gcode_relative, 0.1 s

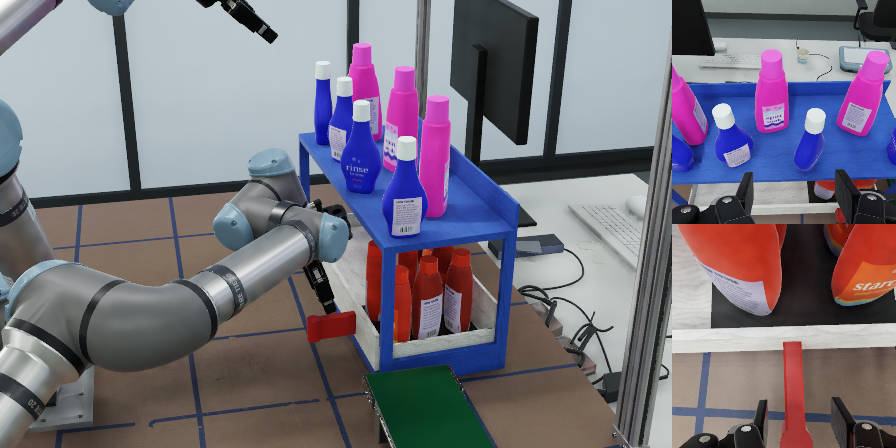R 572 368 124, 32 2 -95, 6 -100 -1, 46. L 499 525 602, 73 5 -68, 6 -100 0, 61. Camera 269 -1102 1005, 19 88 -43, 98 -21 0

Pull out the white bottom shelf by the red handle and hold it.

T1 G91 G1 X2.7 Y0.6 Z-9.3 A0.0 B0.0 C0.0 S46.3
T2 G91 G1 X0.0 Y0.0 Z0.0 A0.0 B0.0 C0.0 S61.6
